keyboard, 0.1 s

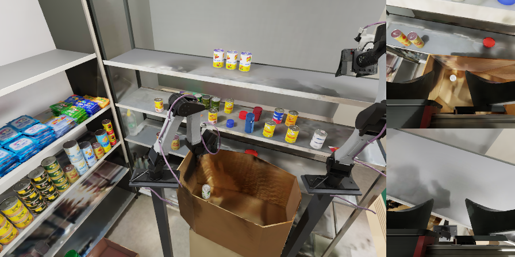R 683 363 891, 5 55 84, 100 0 -6, 87. L 68 829 930, 14 46 87, 99 1 -17, 86. Camera 779, 0 60 80, 100 0 0

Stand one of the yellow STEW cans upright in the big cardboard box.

L> r24 w7 e2
